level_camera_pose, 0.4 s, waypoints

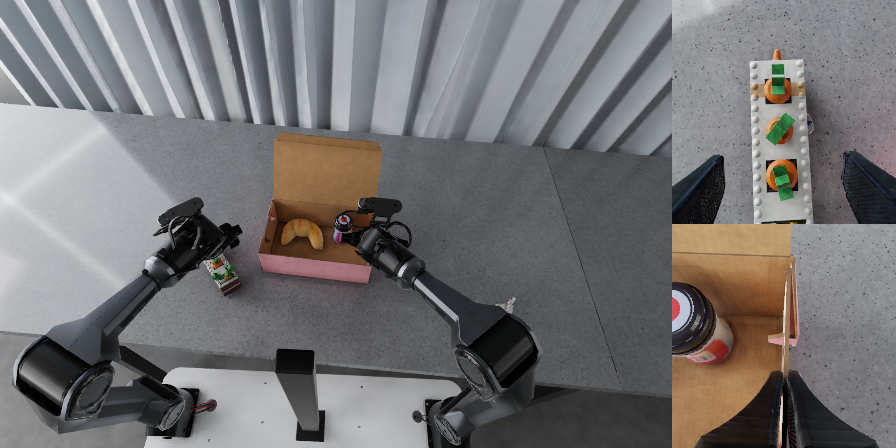R 108 745 464, 6 81 59, 99 1 -11, 3. L -262 722 416, -26 88 39, 82 -1 57, 69. Camera 834, 2 83 56, 100 -3 0
R527686366506581559599501489003 L434680354474588539582499557069

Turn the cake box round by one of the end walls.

R528686369502581559600500496000 L434680354474588539582500557070
